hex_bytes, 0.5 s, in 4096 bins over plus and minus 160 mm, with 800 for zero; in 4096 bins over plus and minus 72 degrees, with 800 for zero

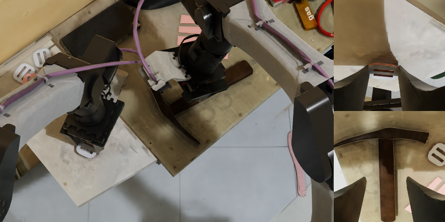R 50 803 337, -39 89 -24, -50 1 86, 60. L -157 864 238, 0 100 -2, 93 0 -36, 42. Camera 882, 0 94 34, 100 0 0

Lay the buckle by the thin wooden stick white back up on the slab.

76B7F98AC8008007FE4E5800800800800800800542
